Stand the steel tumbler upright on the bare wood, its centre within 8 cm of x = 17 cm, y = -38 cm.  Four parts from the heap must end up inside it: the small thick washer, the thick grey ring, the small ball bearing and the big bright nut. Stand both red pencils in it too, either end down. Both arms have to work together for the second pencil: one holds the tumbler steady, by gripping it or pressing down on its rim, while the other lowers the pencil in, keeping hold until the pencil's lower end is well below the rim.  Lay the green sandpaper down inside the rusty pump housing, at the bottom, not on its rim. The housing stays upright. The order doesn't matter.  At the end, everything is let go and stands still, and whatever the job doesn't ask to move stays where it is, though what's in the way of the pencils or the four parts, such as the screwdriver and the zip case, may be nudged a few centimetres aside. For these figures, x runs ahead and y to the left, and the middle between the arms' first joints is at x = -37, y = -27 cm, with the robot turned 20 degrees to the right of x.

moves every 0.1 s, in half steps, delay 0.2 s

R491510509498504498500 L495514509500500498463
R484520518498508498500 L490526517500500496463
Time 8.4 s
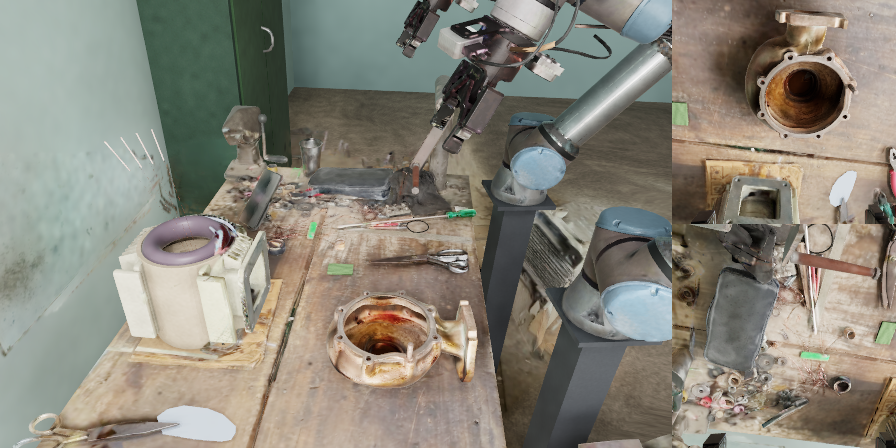C532 R538571539452588497504499400088 L540574423455589500501500400087

R458546547495522491500 L472562545499502492463
R437570573492534487500 L458592567500502486490
R413590602488548482500 L442622594498504482474
R397606620487558478500 L430642610499504478488
R385614633485564476500 L424656624499506476500
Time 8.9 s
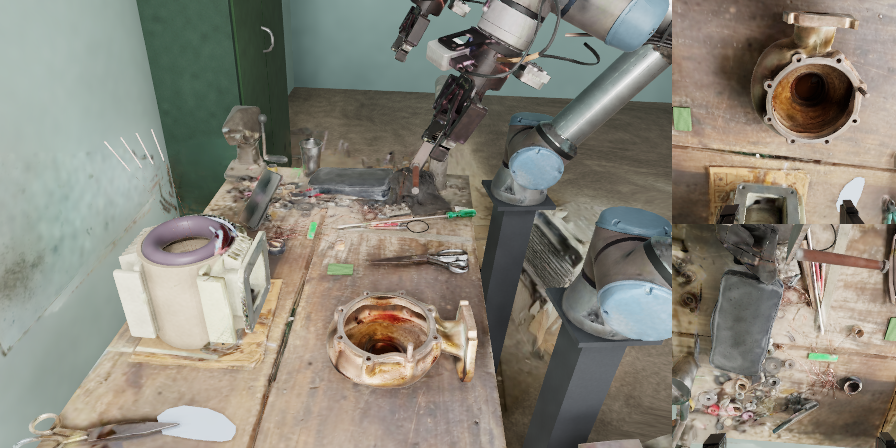C532 R532577545455589499494496400088 L536582428459591500500500400050

R380618641485568474500 L420662629499506474500
R378620644485570474500 L419666633499506472500
R375620646483572472500 L419668635499506472500
R375624646483574472500 L421670633499506472500
R376626644483574472500 L421674633499506472500
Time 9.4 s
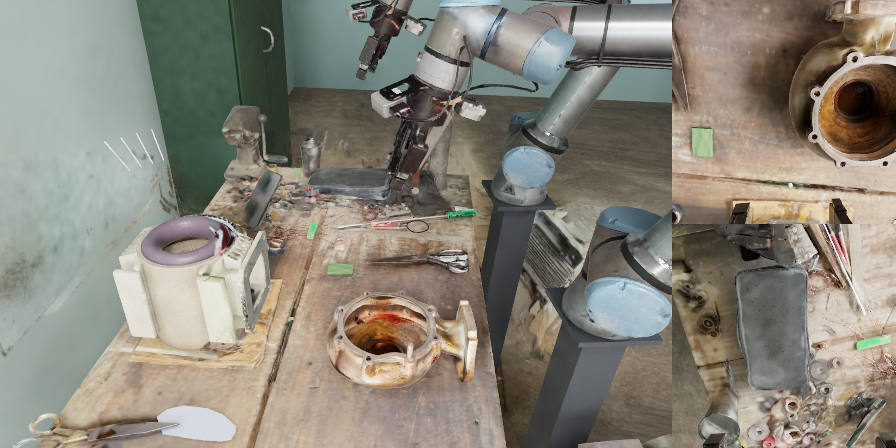C532 R515594565468595505460492409088 L524605447471596500497500400050

R378632642483576472500 L424676630499506472500
R380636639483576472500 L424676628499506472500
R387646633483576472500 L429684620500506470500
R392654626483578472500 L432688613498506469500
R413664604483572472500 L444692592499506474500
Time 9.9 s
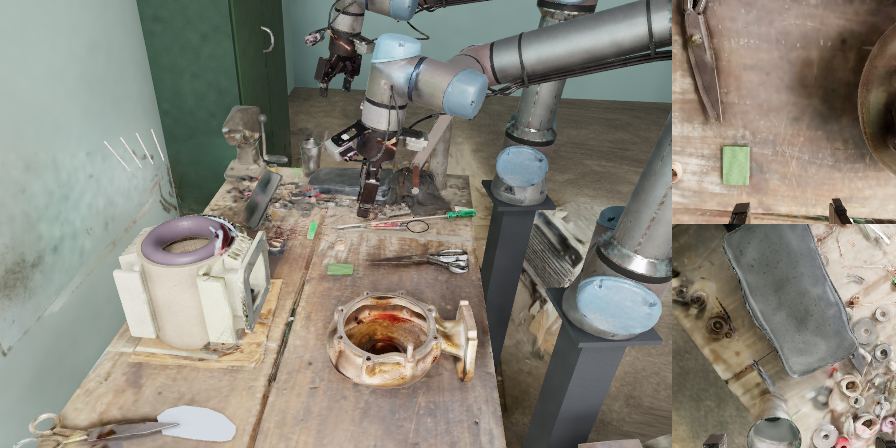C532 R496614586485599505427493432088 L512632467486599501494500400050

R432672582485566474500 L457692573499504476500
R455650555490546481500 L472664547500504484500
R474626533494530487500 L484634528499502488500
R486584518497516494500 L492590515499502494500
R493552509498508498500 L495554507
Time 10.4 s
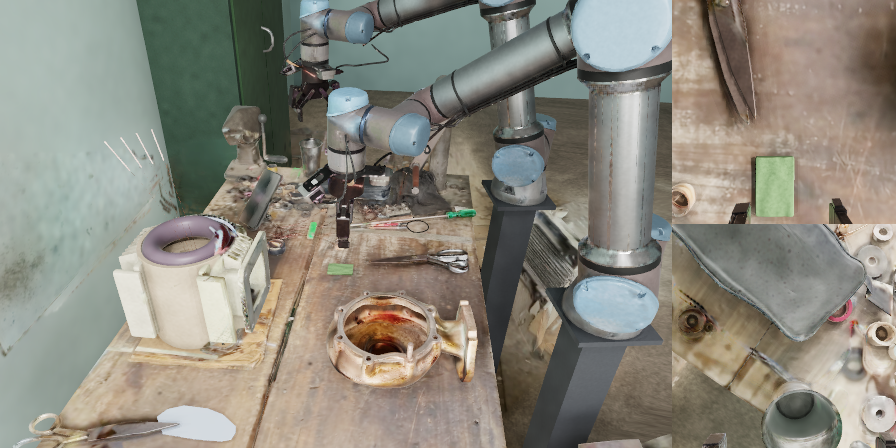C532 R485637599499600500409499459088 L505659478499600500491500400050

R498530504 L500530504
R500516502 L500516502
R500508502 L500508502
R500504502 L500504500
hold
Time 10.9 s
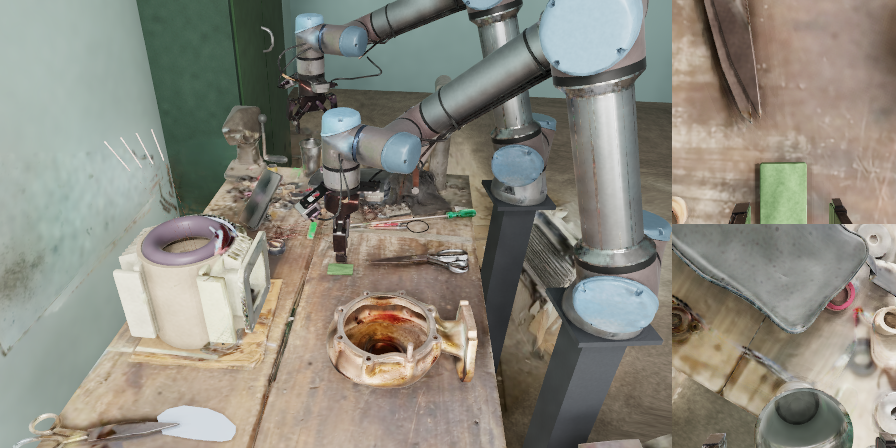C532 R484644600500600500407500462088 L505665479500600500491500400050

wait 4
R494516501 L500512502
R490534501 L500526504
R488560503 L498542504
R490580501 L497552506
R492584499 L498552504
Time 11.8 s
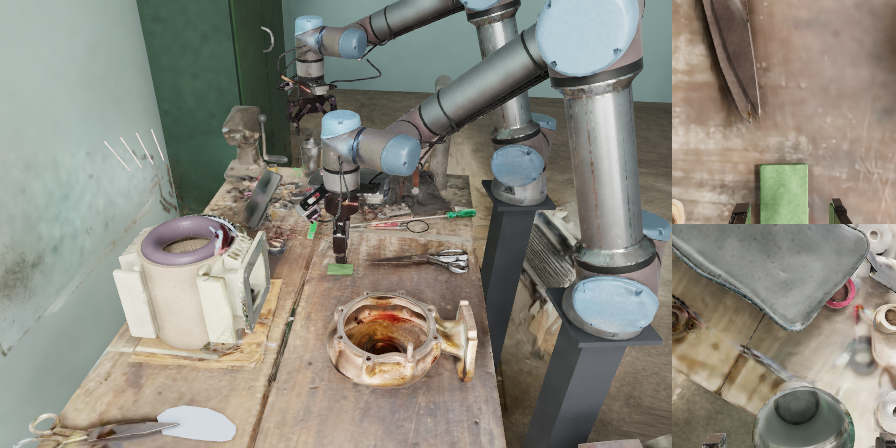C532 R484646601500600500407500463088 L505667479500600500491500400050

R496582498 L500548502
R498560498 L500538502
R498540498 L500530500
R498522498 L500520500
R498510498 L500512500
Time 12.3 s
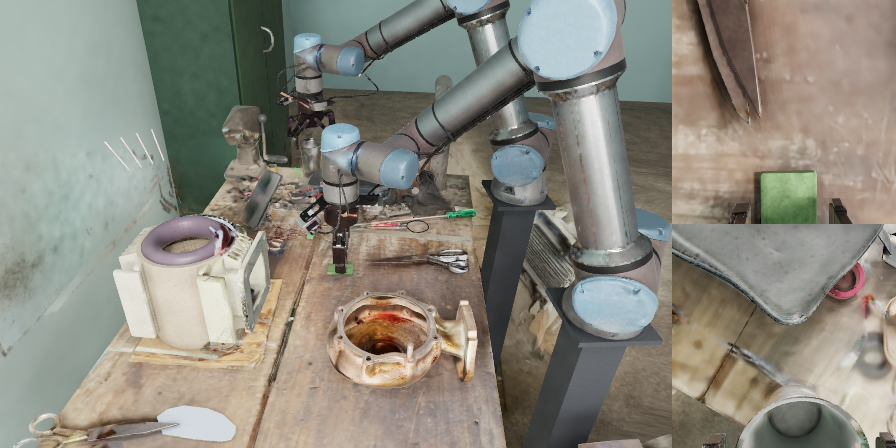C532 R483658601500600500407500463088 L505674480500600500490500400050

R500504498 L500506500
hold
hold
hold
hold
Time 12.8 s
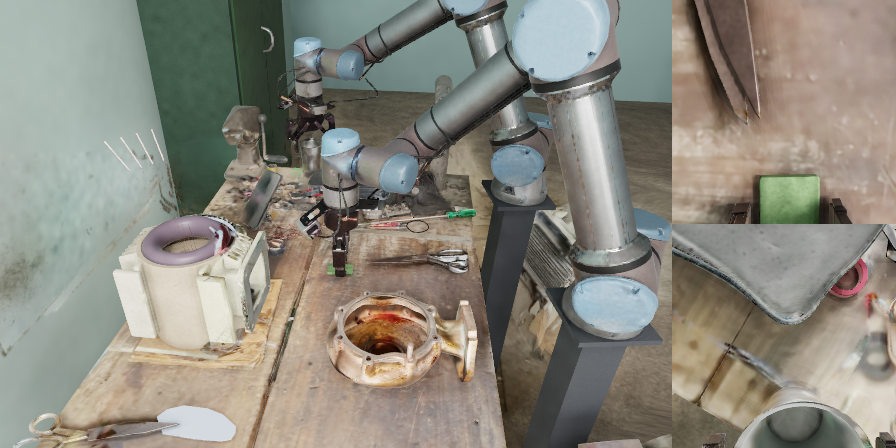C532 R483659601500600500407500463088 L505676480500600500491500400050

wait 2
R500500500500500500460 L500498500502500500460
R500500500500500500460 L500498500502500500460
R500500500500500500460 L500498500502500500460
hold
R500500500500500500460 L498482500500500500461
R500500500500500500460 L498466500500500500464
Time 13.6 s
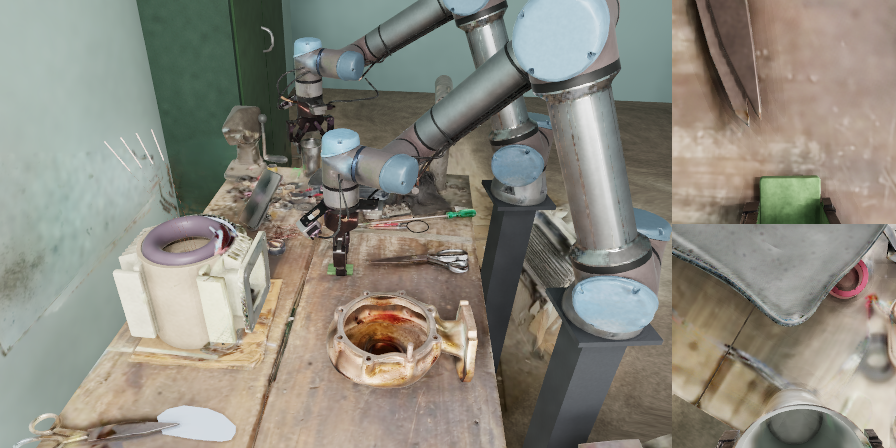C532 R483659601500600500407500463072 L505676480500600500491500400035

R500482500500500500460 L504430484500490500464
R500466500500500500460 L508396469500480500464
R500426486500502500490 L521378426500466500490
R499390472 L532370389500454500490
R503380422500506500490 L542376356500448500490
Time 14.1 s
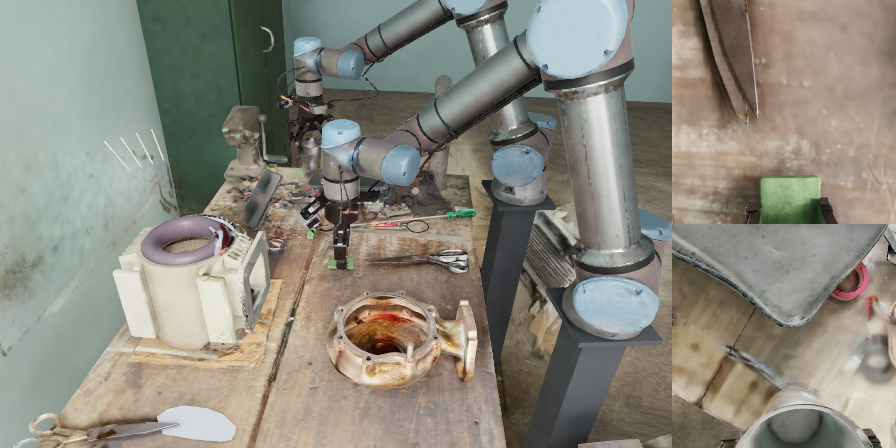C532 R483657600500600500407500463072 L505667477500600500496500400035

R507380378500508500490 L551386331500444500490
R512400336500510500490 L557398318500442500490
R515418308500510500490 L560408308500440500490
R517438293500510500490 L562420302500440500490
R518452283500508500490 L563428298500438498490
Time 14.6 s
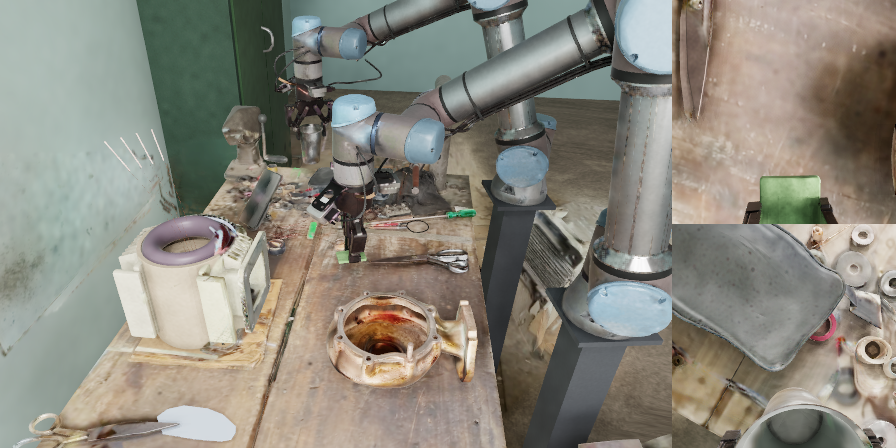C532 R484640585501600500406500466072 L512649454500600501524501403035

R519468279500508500490 L563446294500436498490
R519476277500508500490 L566462290498432498490
R519486275500508500490 L556510323498436498490
R520494273500510500490 L548556355498442500490
R520502273500510502490 L532598403500458500490
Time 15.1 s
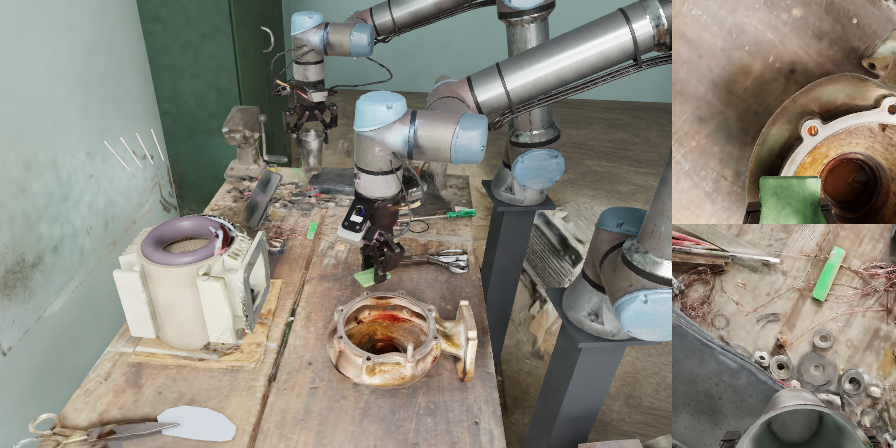C532 R486635552501600500405501470072 L521640423500600501554501416035

R519510275500510502490 L519628442500472500490
R519524275500510500490 L512632469500484500490
R517532276500508500490 L506624487500492500490
R517550280500508500490 L505604495
R516568286500510500490 L502586498
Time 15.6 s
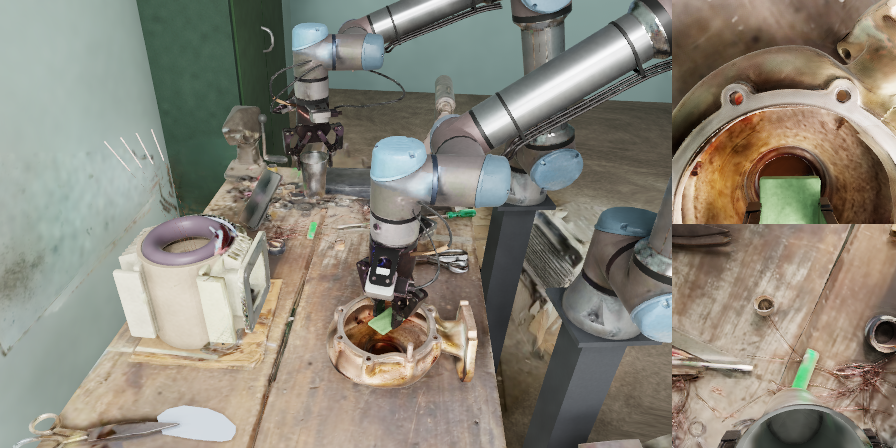C532 R489636518500600500403500475072 L524656411500600501568501427035

R513590326500508500490 L502558498
R510608366500508500490 L502538498
R508606414 L502522498
R504600450 L500512500
R505580474 L500506500
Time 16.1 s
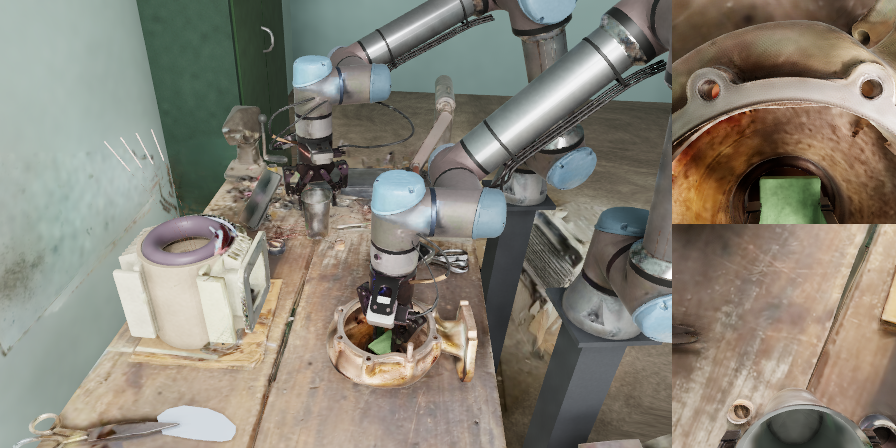C532 R491648491500600500402500479072 L525666411499600501569501427035

R501560488 L500504500
R501538494
R500524498
R500514498
R500508500
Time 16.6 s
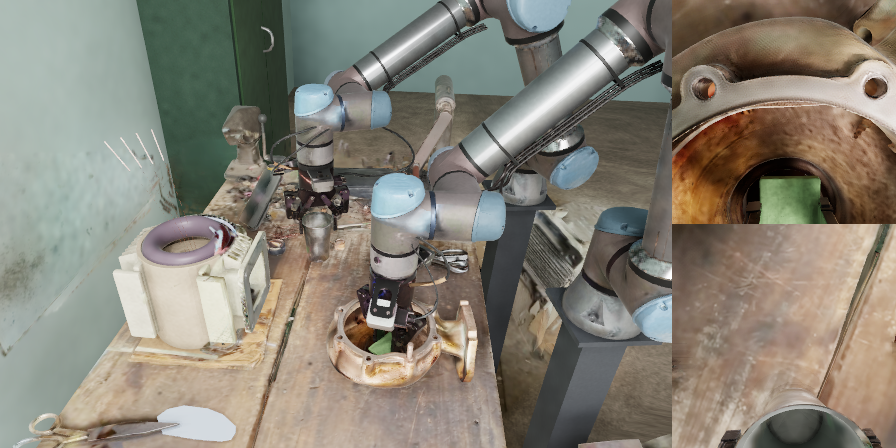C532 R491658488500600500402500479072 L525667411500600501569501427035

R500504500
hold
hold
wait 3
R500500500500500500516 L500500500500500500514
R500500500500500500515 L500500500500500500511
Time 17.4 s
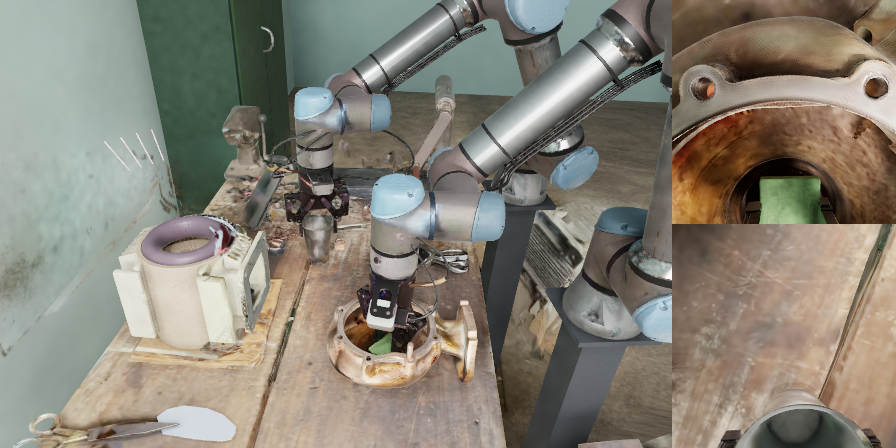C532 R491659488501600500402500480072 L525667411500600500569500427035

R500500500500500500515 L500500500500500500511
R500500500500500500515 L500500500500500500511
R500484500500500500514 L500482500500500500510
R500468500 L500464500
R507432507498506502500 L500418500
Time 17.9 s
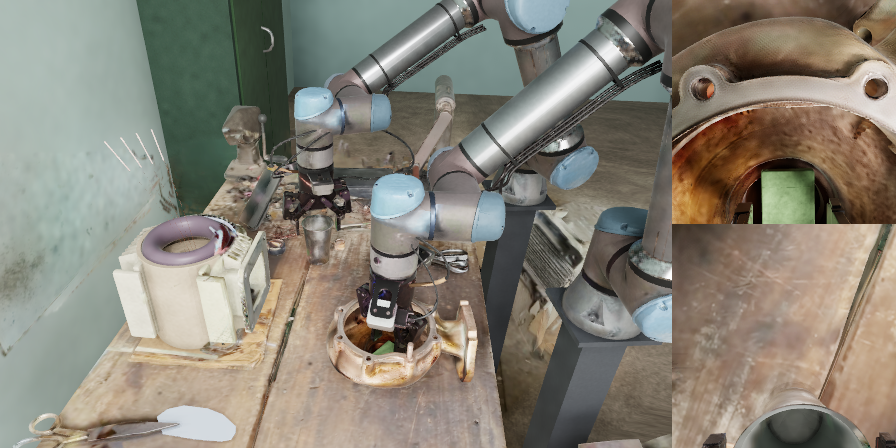C532 R491659488501600500402500480087 L525667411500600500569500427046

R512396514494512501500 L500380500
R548404552484526502500 L490348519513490495500
R582420589476538501500 L481328536523478491500
R601456627471548503500 L456348583542462483500
R610484654468554502500 L434372625555448477500
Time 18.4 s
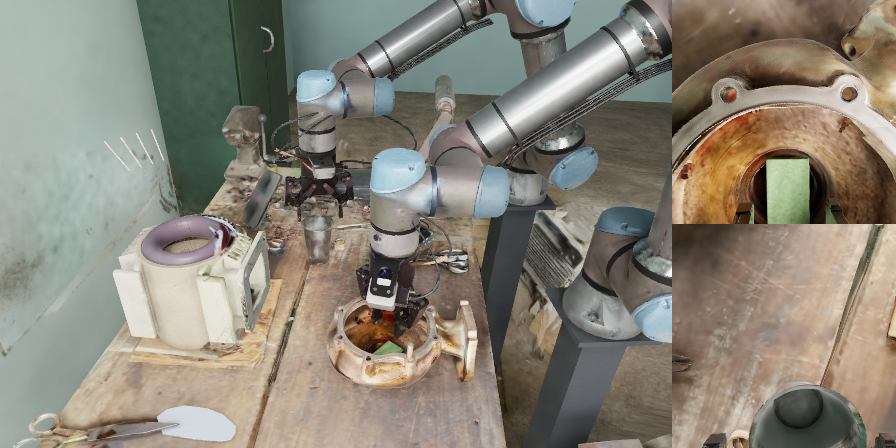C532 R495648491500600496401500486087 L524651412501600503570501429046

R582512673465556504500 L416406661564440472500
R552532686465558504500 L403436684568436470500
R494548683468552502500 L395462697568434468500
R446558675471548503500 L390478706568434470500
R400568657480534502500 L392498708568436470500
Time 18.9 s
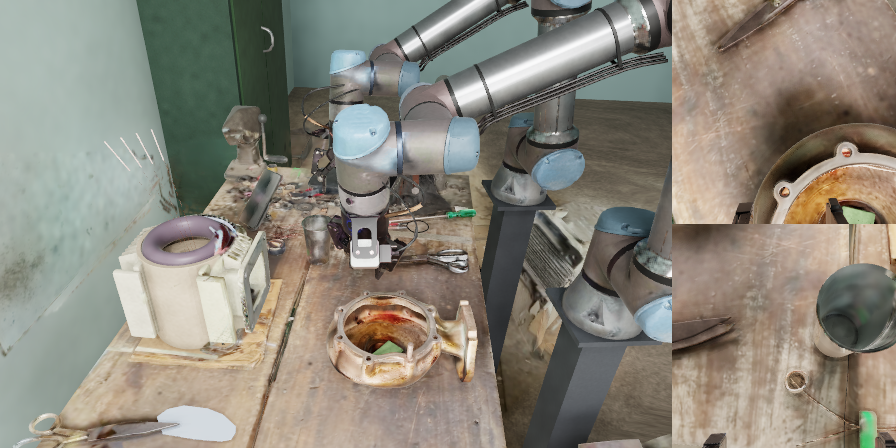C532 R507648516496598479401499515087 L512635434507594534588510453046

R370576641488522501500 L392510710568436470500
R365588615494512501500 L405532702568438470500
R368600595496506502500 L416550691566440472500
R403596565 L443562650551456478500
R437588541 L468564613534470484500
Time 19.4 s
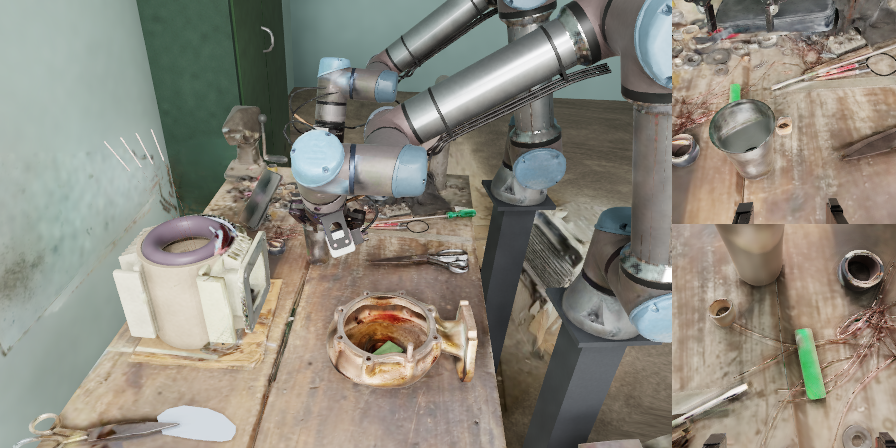C532 R490660537492596472404500529087 L496636465502575567599506489046

R463564522 L485550571521484491500
R480540512 L495534540511492493500
R489522505 L500522520504496497500
R496510503 L501512510
R498504502 L502508504
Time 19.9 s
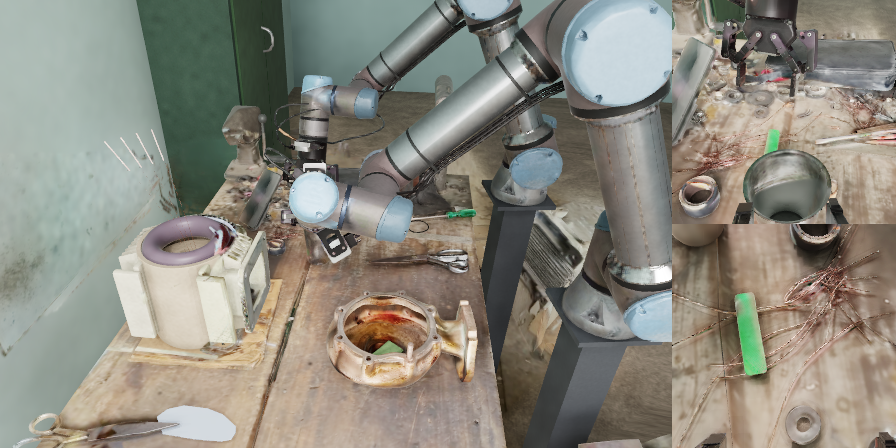C532 R483670542491595471405500530087 L491643479498564577600501503046

L502506502
L502504500
L502504500
hold
hold
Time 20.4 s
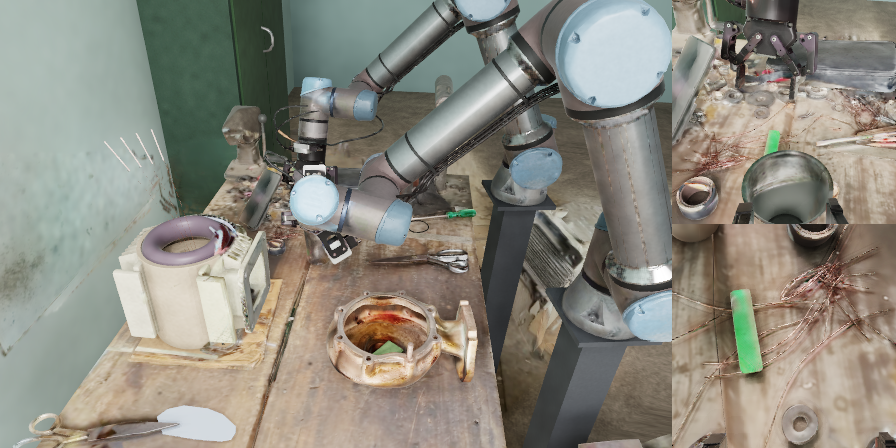C532 R482671542491595471404500530087 L492644479498564577600500503046

hold
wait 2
R500498500500500500460 L500498500500500500540
R500498500500500500460 L500498500500500500540
R495506487500500500460 L499510508500500500540
R491512477 L500524516500500500540
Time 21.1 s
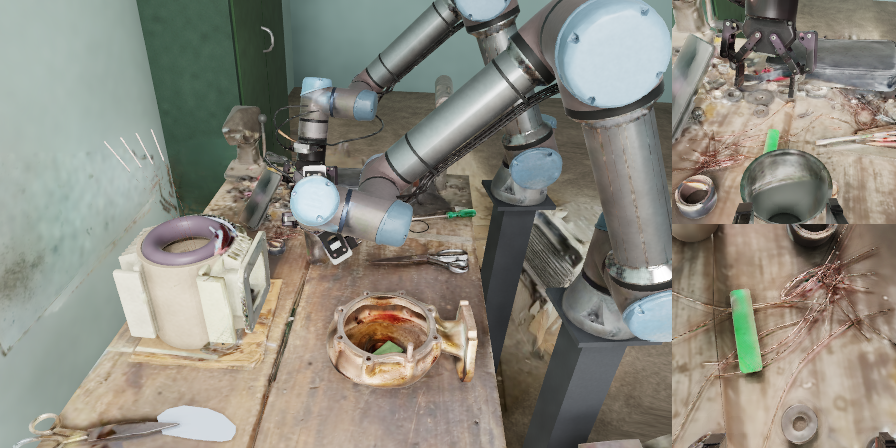C532 R483671542491595471404500530087 L492645479498564577600500503046

R487522472500500500462 L500544530502500500530
R488532470500500500477 L501562542500500500516
R491532477502500500489 L500572550
R492528483502500500489 L499578554
R495520489 L500574550
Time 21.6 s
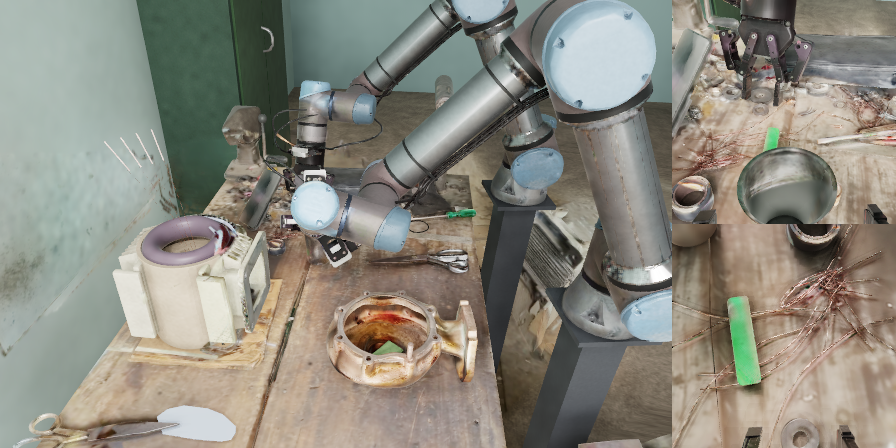C532 R481673539491595471404500530038 L492650483498564577600500503087

R497512494 L498568546
R496508498 L500550534
R498504498 L499532522
L501518512
L501510506
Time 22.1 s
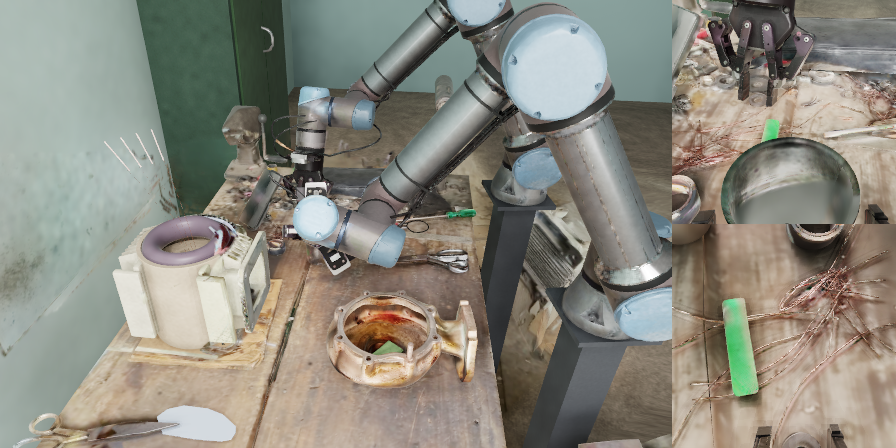C532 R481676538491596472404500530036 L491660490498564577600500503087

L500506502
L500504502
hold
hold
hold
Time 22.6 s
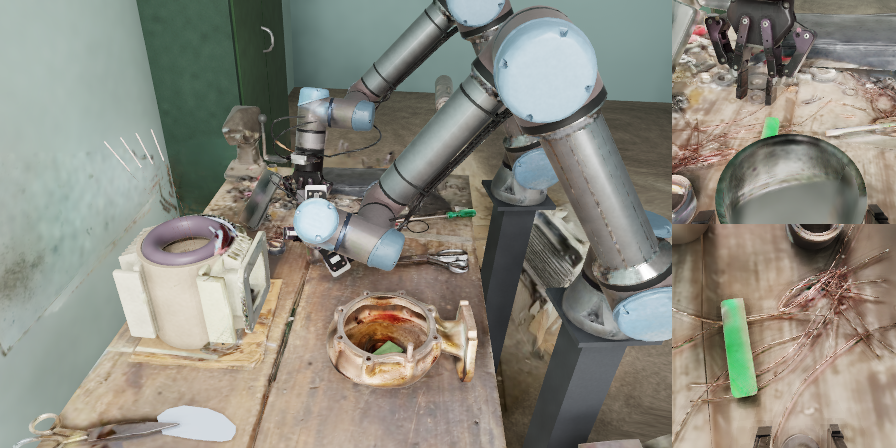C532 R481676538491596472404500530036 L492661491498564577600500503087

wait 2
R500500500500500500464 L500498500500500500460
R500500500500500500464 L500498500500500500460
R500500500500500500464 L500498500500500500460
hold
R501484506500500500476 L500498500500500500460
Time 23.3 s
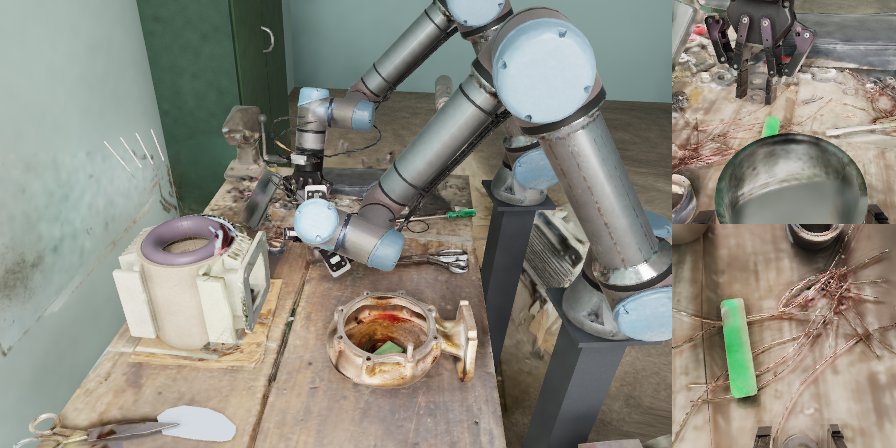C532 R481676538491596472404500530024 L492661491498564577600500503076

R503468510500500500476 L500498500500500500460
R523432507486492500476 L500482500500500500460
R544400503476484501490 L500468500498500500460
R577374481460474501490 L493444495474494497490
R608356461448468500490 L485428492449488492490
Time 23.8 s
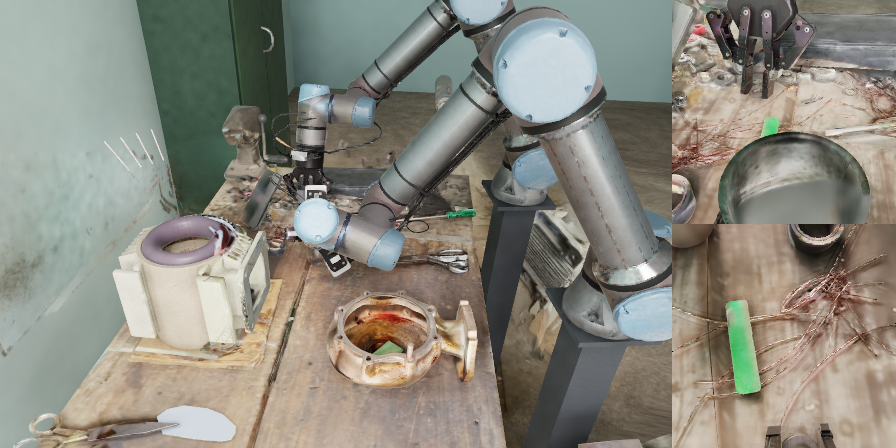C532 R482671538492595470404501528024 L492660491498564577600500503065

R607340432434460500490 L473410487423482489490
R600328409425454501490 L466398482403478484490
R543326392419452502490 L462394477391474483490
R486328381415450502490 L461392473385474484490
R426348376419452502490 L463404473385474484490
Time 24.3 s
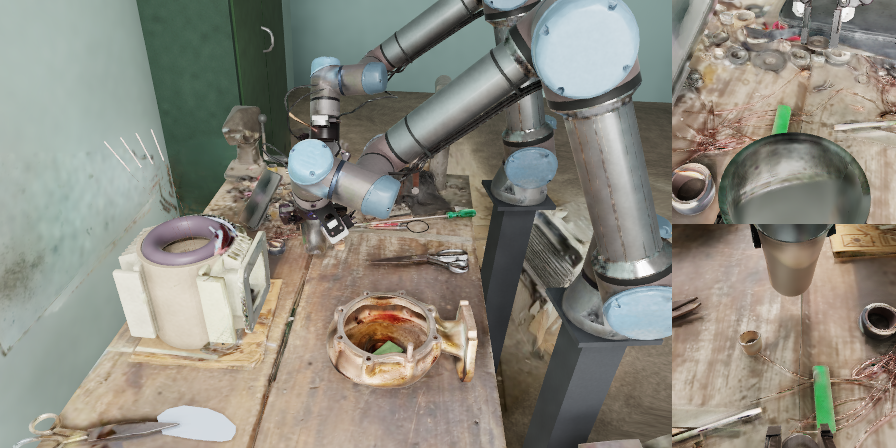C532 R497649530502581441400507506024 L488649489498586551599496512065

R384370375423456501490 L465416474389476484490
R378410362429460501490 L474442479411480489490
R383442351436462500490 L482470484429484491490
R422480360452472500490 L489488491454490494490
R459506370468482500490 L493496495472494497490
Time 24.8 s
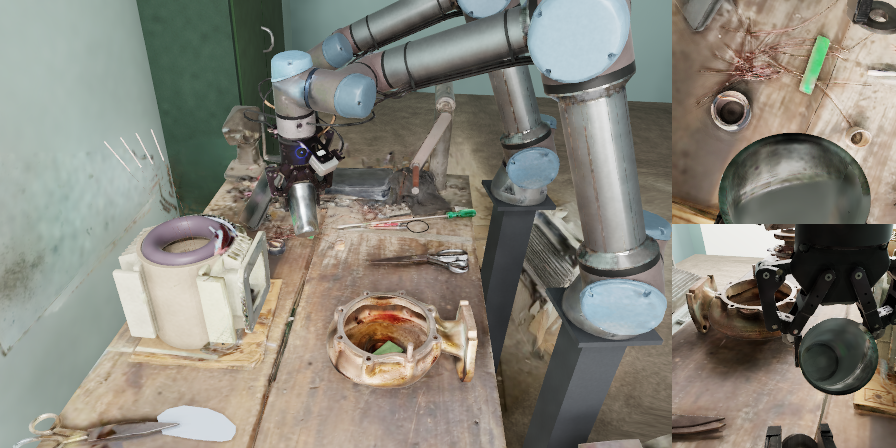C532 R484629510519551416402504480024 L483637486503600498596498526065

R487520396482490500490 L496500500486498498490
R502524418490494501490 L496502500494500499490
R507520444
R506514466 L498504500
R504510482
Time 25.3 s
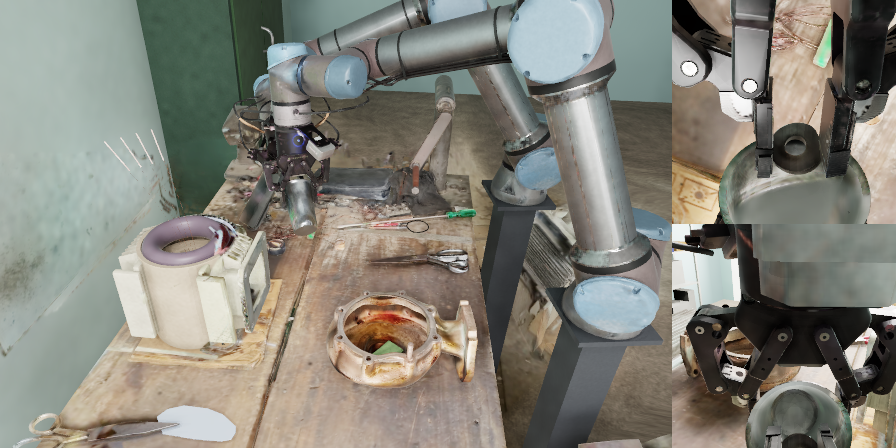C532 R479630494526539412404500471024 L482637485504599486596500529065

R503506490
R500504496
R500502496
hold
hold
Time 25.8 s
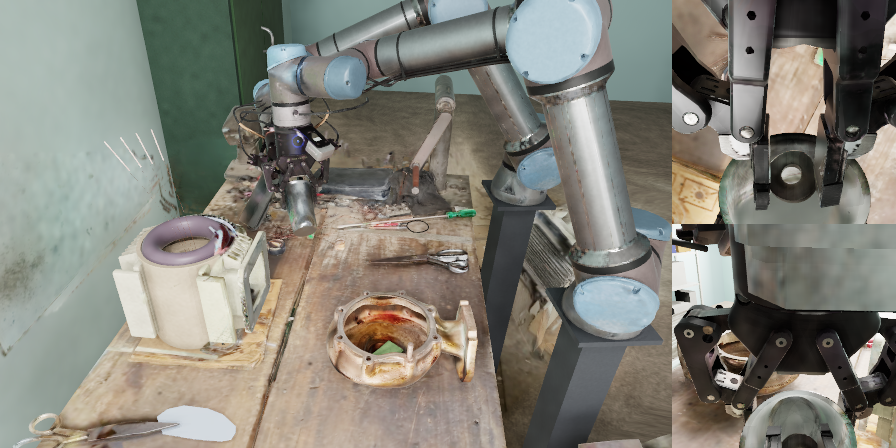C532 R480631492527539412404500471024 L482637485504599486596500528065

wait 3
R500500502500500500514
R500500502500500500507
R500500502500500500507
R500500502500500500507
R496494514
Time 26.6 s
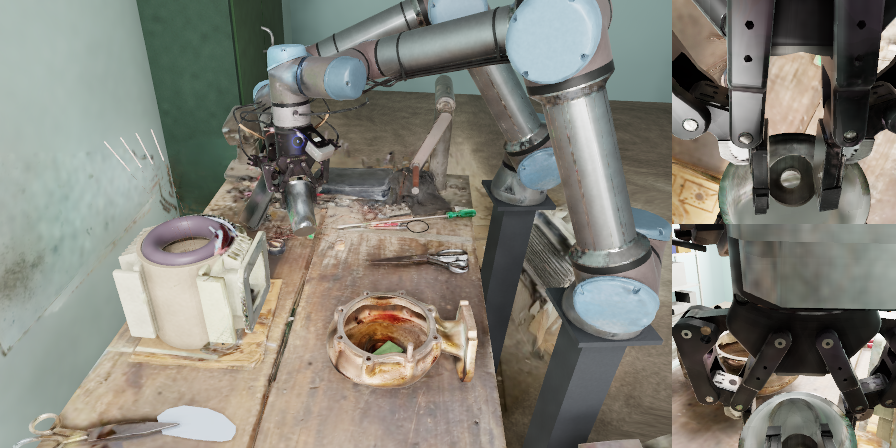C532 R480631491527539412404500471027 L482637485504599486596500528065

R493488527
R484480563511514495500
R478472594519528492500
R481476627534550486500
R484484649547568482500
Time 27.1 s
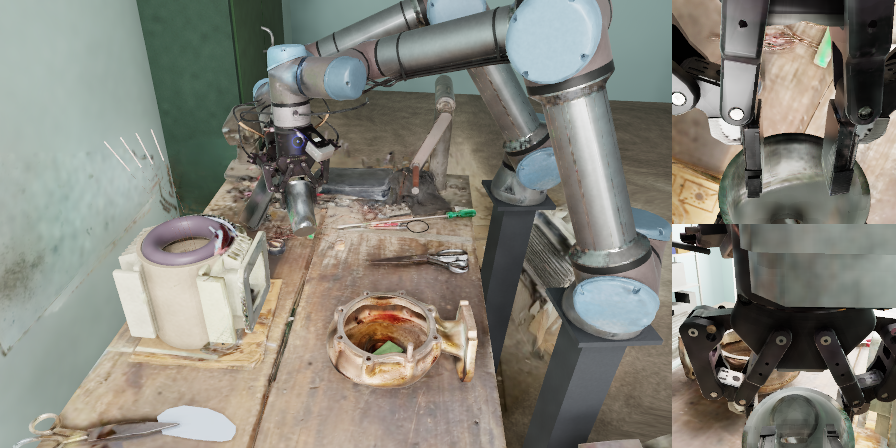C532 R479630496525540412404502474031 L482637485504599486596500528065

R490506662555582479500
R496524669561590475500
R500550669563596476500
R501572669563598476500
R500598663563600476500
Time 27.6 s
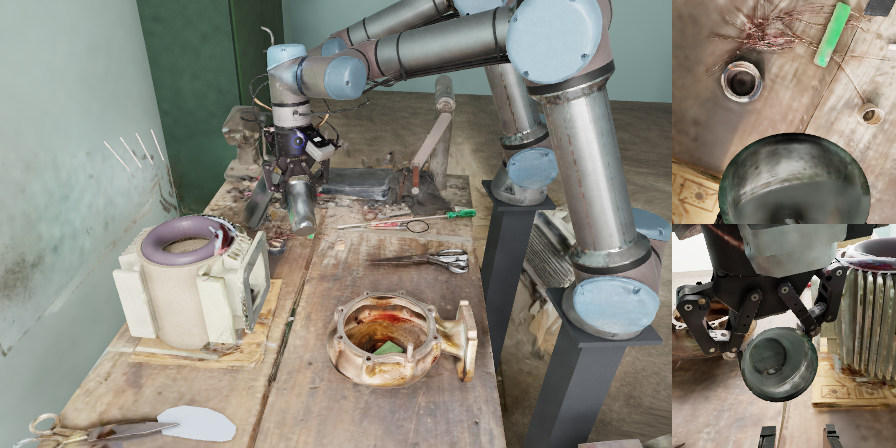C532 R477631519499562421402514513031 L482637485504599486596500528065

R501618659563600476500
R496640649563598476500
R491654640563598476500
R478656610561592477500
R468656581557586479500
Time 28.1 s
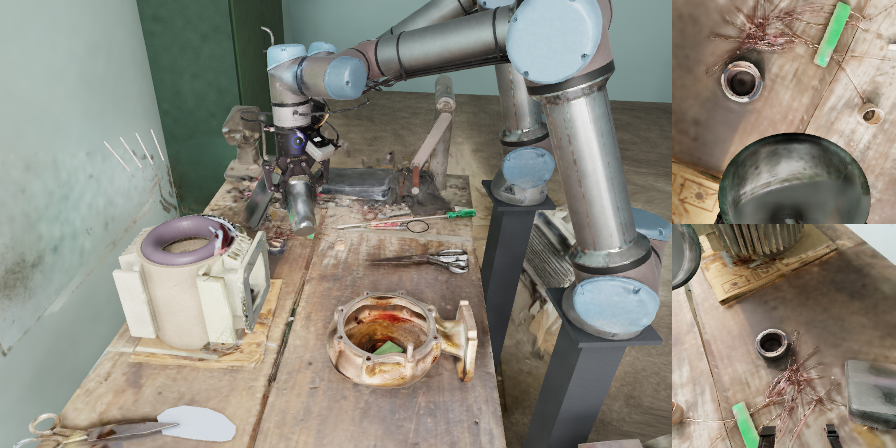C532 R476648543477586454424514563031 L482637485504599486596500528065

R462626546542564485500
R461598519527542491500
R469562504515524496500
R478536499508512499500
R486518498504504500500
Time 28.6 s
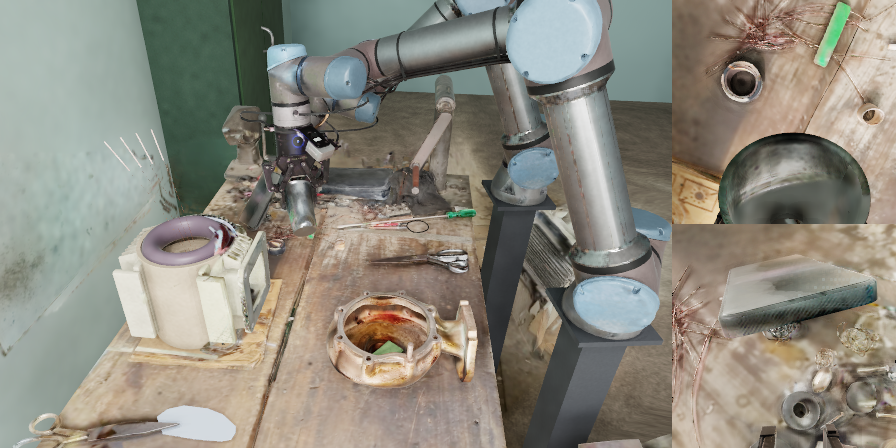C532 R472668552475595484452502587031 L482637485504599486596500528065

R492508499
R496502498
hold
hold
hold
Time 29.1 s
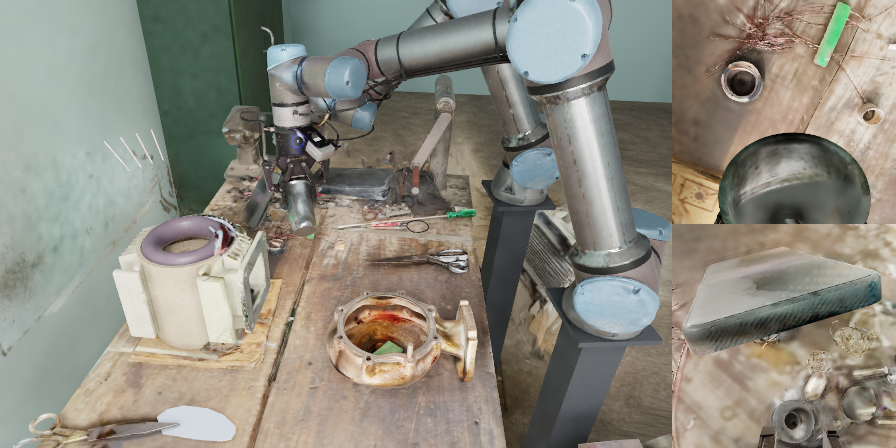C532 R471671552474596486453500588031 L482637485504599486596500528065

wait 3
R489506493500502500507
R480514485500502500507
R476524483500500500507
R476532483500500500507
R481532488
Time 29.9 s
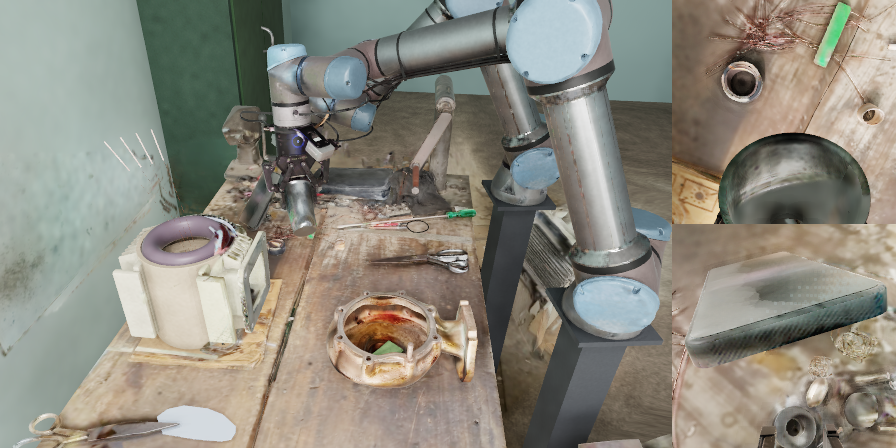C532 R469672551474596487454500589037 L482637485504599486596500528065

R487528492
R493520495
R496512498
R498508500
R498504500
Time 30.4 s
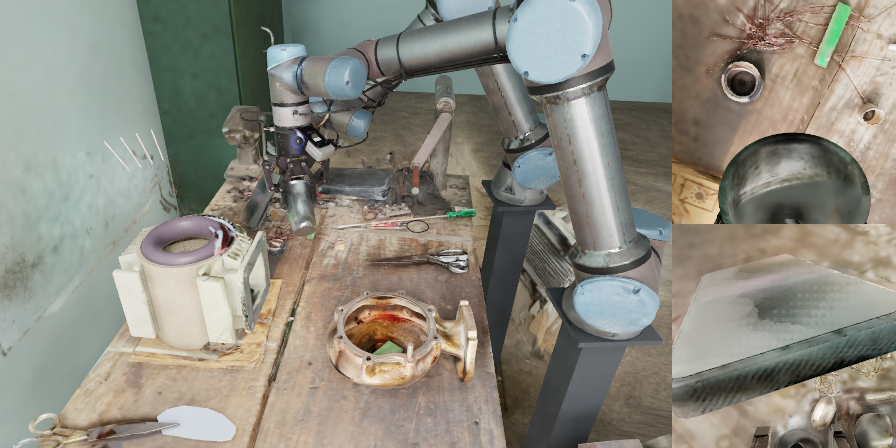C532 R467675549474596486453500588038 L482637485504599486596500528065

hold
hold
hold
hold
R500500500500500500462
R500500500500500500462
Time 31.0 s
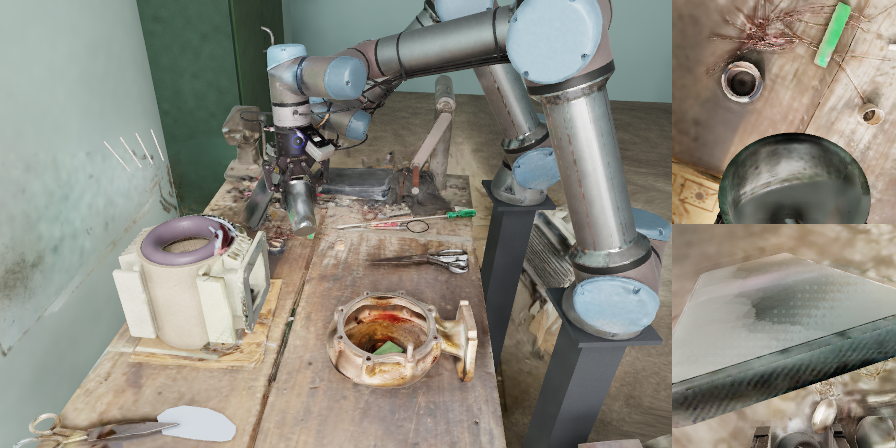C532 R466676549474596486453500588038 L482637485504599486596500528065

R500500500500500500462
hold
R506482503500500500472
R509466505500500500472
R529430497487482505472
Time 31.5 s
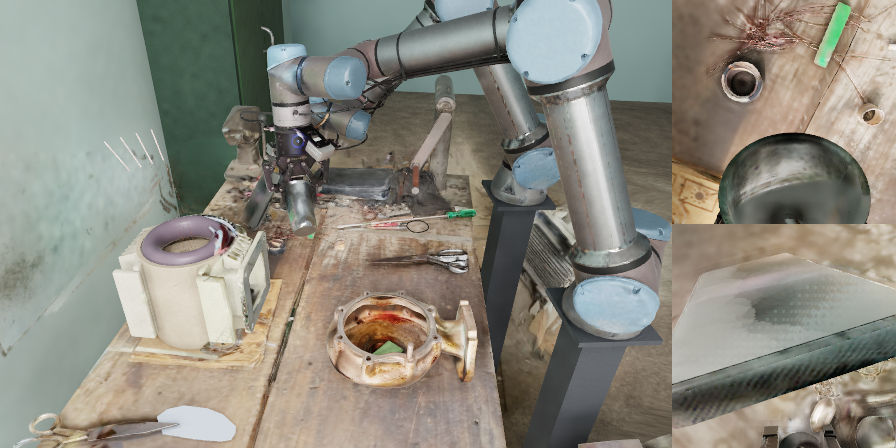C532 R466676549474596486453500588028 L482637485504599486596500528065

R546398489474464511490
R569372460458440517490
R588356436445422523490
R588348408436408526490
R584346387432402530490
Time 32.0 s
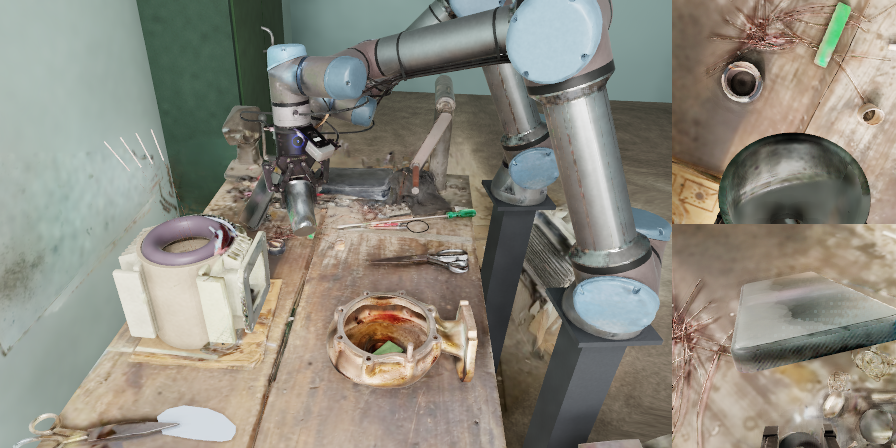C532 R473663546474592471439508579028 L482637485504599486596500528065

R560348368430398532490
R538352356427398533490
R505360343427398533490
R480370332425398533490
R467394327428400531490
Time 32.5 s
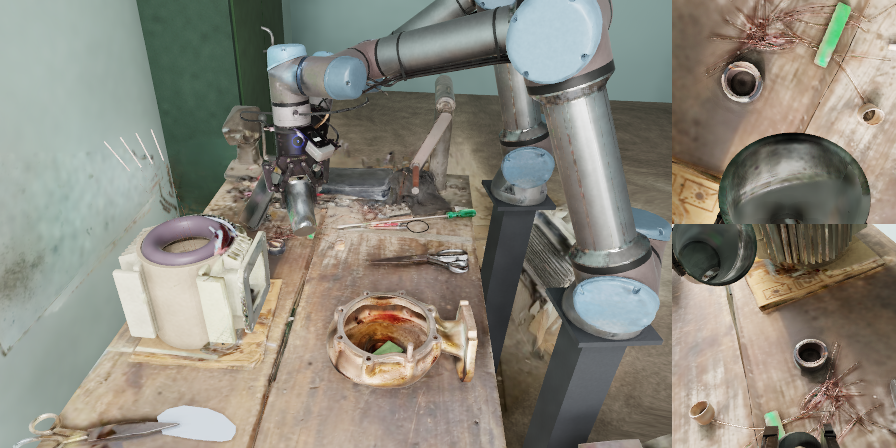C532 R483641527490571430406517531028 L482637485504599486596500528065

R459414326430404530490
R473450344445426523490
R491482362460446517490
R503502392474468511490
R510514415485482506490
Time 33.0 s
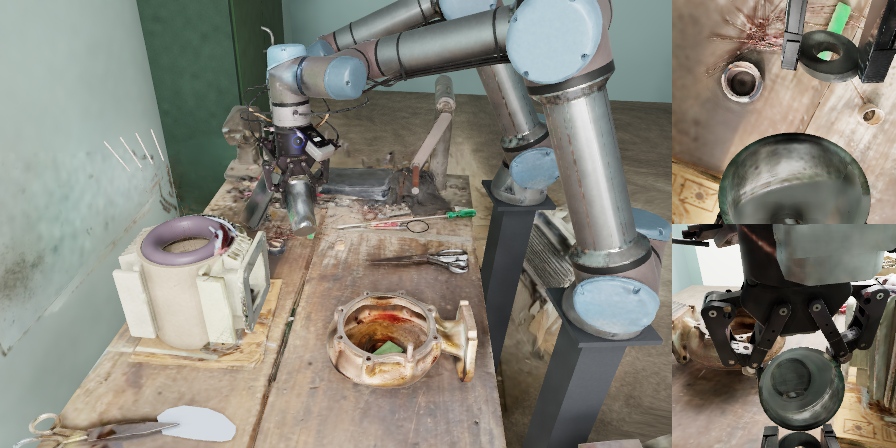C532 R478629503521544413402504479028 L482637485504599486596500528065

R509514443492492503490
R506510465
R504506482
R503504490
R502504496
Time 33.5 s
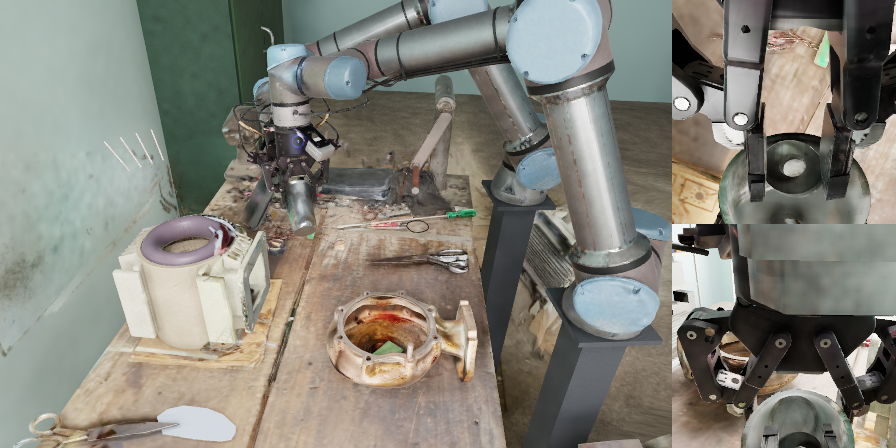C532 R479630492526539412404500472028 L482637485504599486596500528065

hold
hold
hold
hold
hold
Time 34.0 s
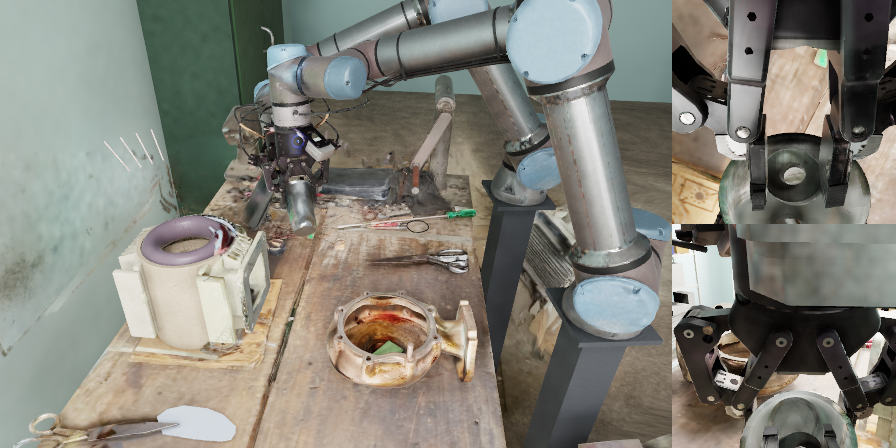C532 R480631492526538411404500472028 L482637485504599486596500528065

hold
R500498502500500500514
R500498502500500500506
R500498502500500500506
R498498502500500500506
R494492515
R490486531
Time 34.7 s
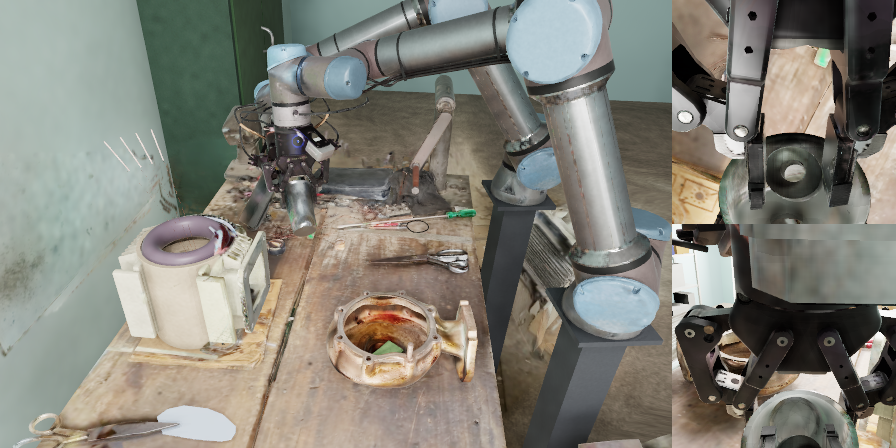C532 R480631492526538411404500472035 L482637485504599486596500528065

R491488575
R494492614
R510520646517498506500
R528546665535498512500
R539566658562496524500
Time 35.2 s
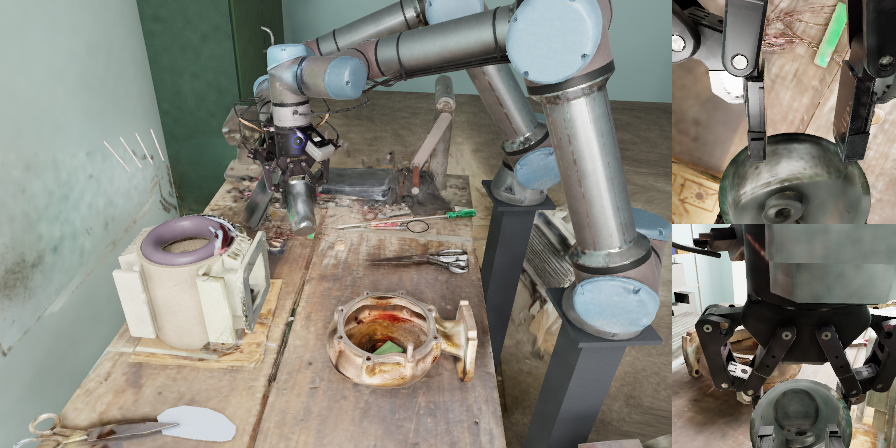C532 R479629502526539412404500472034 L482637485504599486596500528065

R546576649585494532500
R545582630602494539500
R540582620612494542500
R535578607617496545500
R532574599619496547500
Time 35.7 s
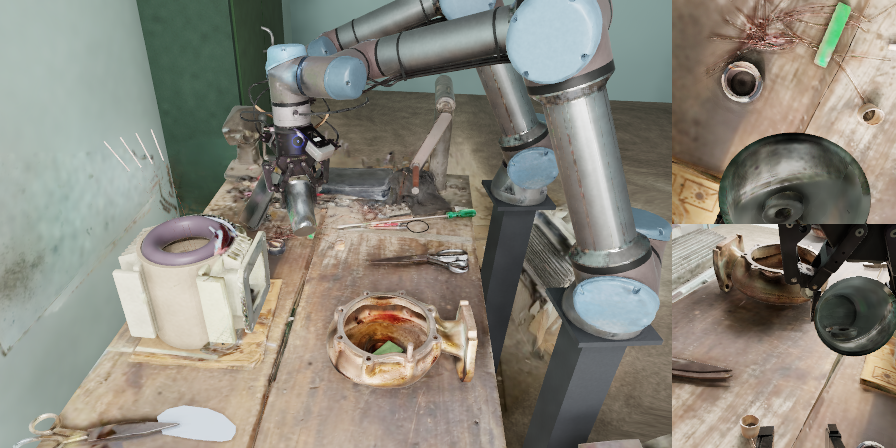C532 R485641524521572434406498467034 L482637485504599486596500528065

R529572590619496549500
R528568586619496549500
R527568578619494549500
R526566572619494549500
R523566561615494546500
